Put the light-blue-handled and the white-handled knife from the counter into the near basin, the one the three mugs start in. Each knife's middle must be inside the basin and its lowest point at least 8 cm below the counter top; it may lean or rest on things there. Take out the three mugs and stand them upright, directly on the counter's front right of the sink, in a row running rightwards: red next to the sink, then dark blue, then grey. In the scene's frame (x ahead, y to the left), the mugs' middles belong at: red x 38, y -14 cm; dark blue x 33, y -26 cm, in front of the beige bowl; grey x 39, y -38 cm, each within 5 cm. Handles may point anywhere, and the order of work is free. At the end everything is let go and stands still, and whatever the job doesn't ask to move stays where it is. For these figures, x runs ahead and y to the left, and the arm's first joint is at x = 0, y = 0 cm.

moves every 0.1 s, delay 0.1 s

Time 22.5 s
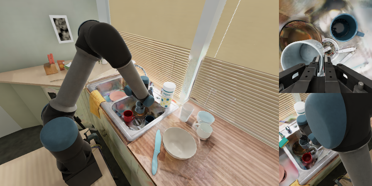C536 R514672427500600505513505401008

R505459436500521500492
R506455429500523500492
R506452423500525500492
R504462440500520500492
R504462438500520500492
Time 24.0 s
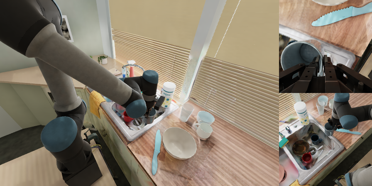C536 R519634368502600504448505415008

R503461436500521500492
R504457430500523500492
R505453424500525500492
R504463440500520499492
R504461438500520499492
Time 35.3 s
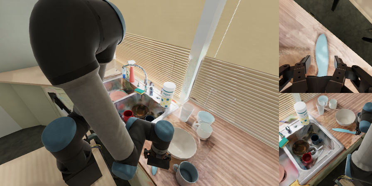C536 R529666316499600500402499521050

R501516497
R501512498
R501508498
R500504498
R500501499
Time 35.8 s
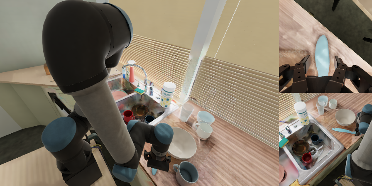C536 R530670316499600500402499521050

R500500499500501500460
R500499499500501500460
R500499499500501500460
hold
R500499500500500500463
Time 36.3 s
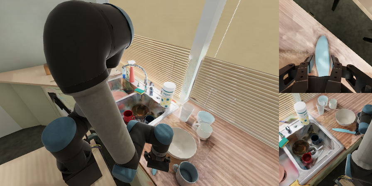C536 R530670316499600500402499522033

R500499500500500500470
R500499500500500500470
R500499500500500500470
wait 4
R500490500
R500480500
R493469513
R485461525
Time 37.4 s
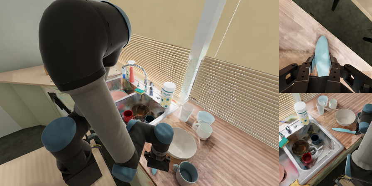C536 R529668316499600500402499522030

R476455542
R469451556
R464449565
R471461553
R469461556
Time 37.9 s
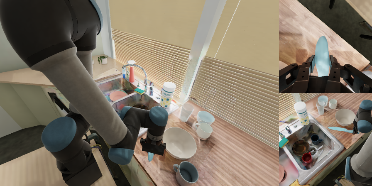C536 R523655328499600500402500522030

R467460558
R464456564
R461452569
R469462554
R469460556
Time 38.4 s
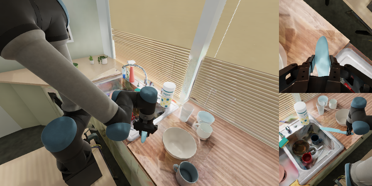C536 R513642346499600500402499522030

R468459558
R466454564
R466454564
R467455562
R476467546
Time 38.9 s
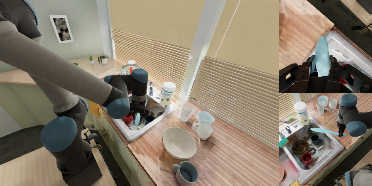C536 R503630363499600500402499522030

R484478531
R491487518
R496493510
R499496505
R500498503
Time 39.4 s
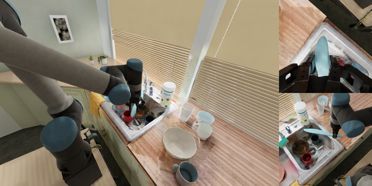C536 R498623373499600499402499522030

hold
hold
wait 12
R502502502
R507507506501499499490
R514517512
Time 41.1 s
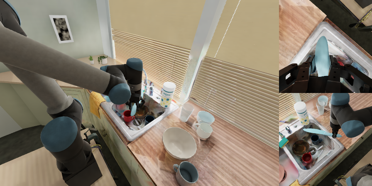C536 R498623373499600500402499522030

R522529520503499499490
R530543529504499499490
R535556536505499498490
R537570543506498498490
R536582547506498498490
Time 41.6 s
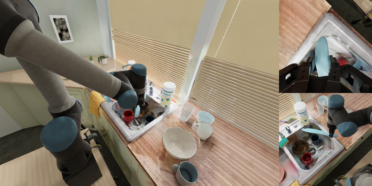C536 R505633379500600502402500521030

R531594549507498498490
R524603549507498498490
R514610548508498498490
R504614545508498498490
R493614540508498498490
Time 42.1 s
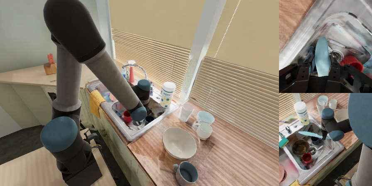C536 R514662393502600509402500519030

R484610534508498498490
R477603528507498499490
R472593522506498499490
R471580517505498499490
R473564512505498499490
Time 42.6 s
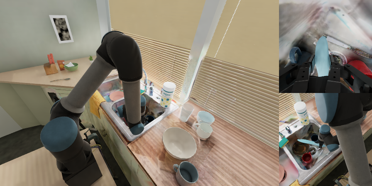C536 R509694402503599517402500517030

R479546508504498499490
R486529506
R492516504
R496508503
R499504503
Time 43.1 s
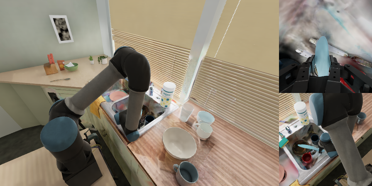C536 R503707404503598520401500516030

R500502502
R501501502
R501500502
hold
hold
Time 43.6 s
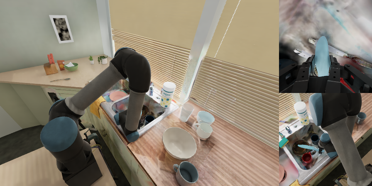C536 R503708405503598521401500516030

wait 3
R500504498
R501508497
R501512497
R501516497
R501511498
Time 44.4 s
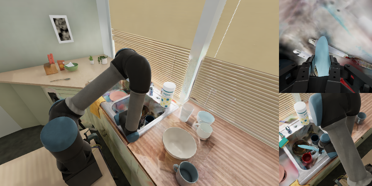C536 R503709405503598521401500515030

R501506498
R501503499500501500514
R501501499500501500512
R501500499500501500512
R501500499500501500512
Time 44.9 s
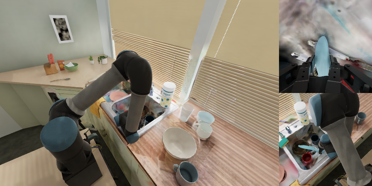C536 R503711405503598521401500515031

R501500499500500500509
hold
hold
hold
hold
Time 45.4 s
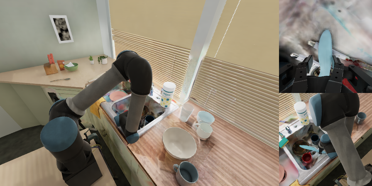C536 R503711404503598521401500516042

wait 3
R499485500
R499470500
R502455504497498500495
R505445509494496500495
R520441520489493500495
R535441530484489500490
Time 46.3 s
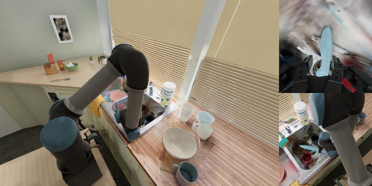C536 R504703405503598519401500514039

R543445535483488500500
R548450537482488499500
R536462528487491499500
R525473520491494499504
R514483512495496499505
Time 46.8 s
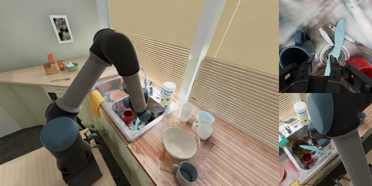C536 R516688414502600503400501504032

R507490507497498500505
R503494504499499500505
R501496503
R500498502
hold
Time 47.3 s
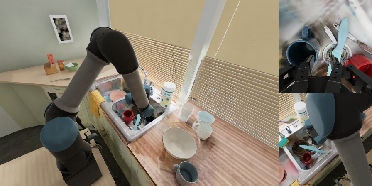C536 R518685416501600500400501501036

hold
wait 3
R504505500
R507510501
R510515502
R512516502
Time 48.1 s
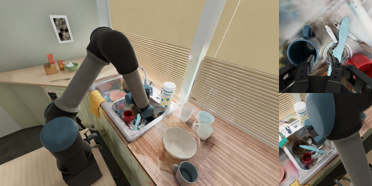C536 R519686417502600500400502501036

R511519502
R510521502
R508523501
R507522501
R505523500
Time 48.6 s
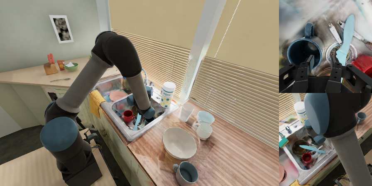C536 R522691418502600500400502501036

R504523500
R502523499
R502524499
R501517499
R501510499
